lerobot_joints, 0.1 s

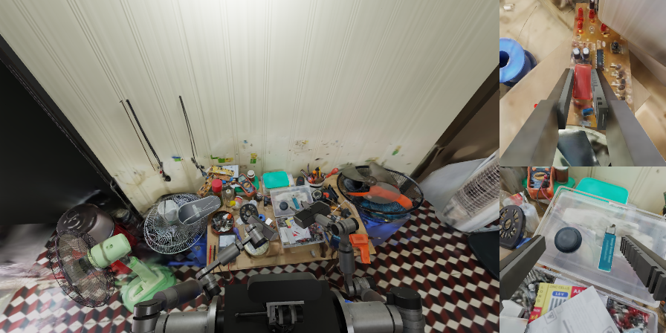R joints 126 -87 -95 -103 19 87 -15, 533 -190 253, 74 30 -60, 44 -90 8, 62. L joints -114 -112 144 -67 1 68 -16, 500 -52 70, 39 -37 -85, -69 -72 0, 15. Camera -68 65 1294, 65 -1 -76, -4 -100 -2
{"right_j1.pos": 126.0, "right_j2.pos": -87.0, "right_j3.pos": -95.2, "right_j4.pos": -103.4, "right_j5.pos": 19.2, "right_j6.pos": 86.8, "right_j7.pos": -14.7, "right_grip.pos": 67, "left_j1.pos": -114.1, "left_j2.pos": -112.2, "left_j3.pos": 144.0, "left_j4.pos": -67.4, "left_j5.pos": 0.7, "left_j6.pos": 67.6, "left_j7.pos": -15.7, "left_grip.pos": 16}

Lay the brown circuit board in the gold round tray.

{"right_j1.pos": 125.1, "right_j2.pos": -87.0, "right_j3.pos": -95.3, "right_j4.pos": -103.3, "right_j5.pos": 19.3, "right_j6.pos": 85.9, "right_j7.pos": -14.7, "right_grip.pos": 68, "left_j1.pos": -113.8, "left_j2.pos": -111.9, "left_j3.pos": 144.1, "left_j4.pos": -68.3, "left_j5.pos": 0.7, "left_j6.pos": 68.2, "left_j7.pos": -15.6, "left_grip.pos": 0}
